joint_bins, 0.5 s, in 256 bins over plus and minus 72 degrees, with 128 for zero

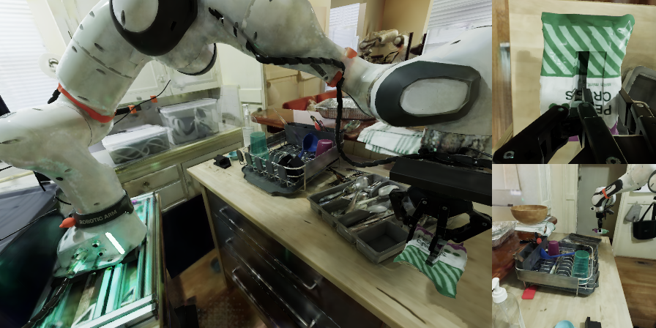R joints -20 50 -20 -74 11 118 -58, 599 -420 110, -10 -4 -99, -32 95 0, 25. Camera 210 -557 443, 31 85 -43, 91 -39 -11

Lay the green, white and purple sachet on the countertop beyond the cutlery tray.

127 134 129 130 130 132 128 0
